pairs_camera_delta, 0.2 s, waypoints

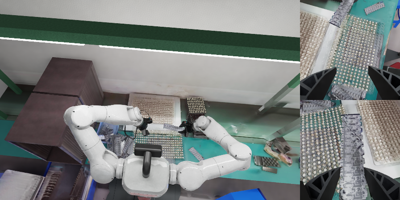R 243 234 1347, -55 29 79, 26 -83 49, 40. L -19 213 1214, 34 47 82, 23 80 -55, 66. Camera 1457, 3 -54 -84

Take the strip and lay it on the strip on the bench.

R: position x=+110 y=+89 z=+40 rotation rx=-0.9 ry=+8.4 rz=+14.9 grip=-13 | L: position x=+0 y=+0 z=+0 rotation rx=+0.0 ry=-0.1 rz=+0.0 grip=+1
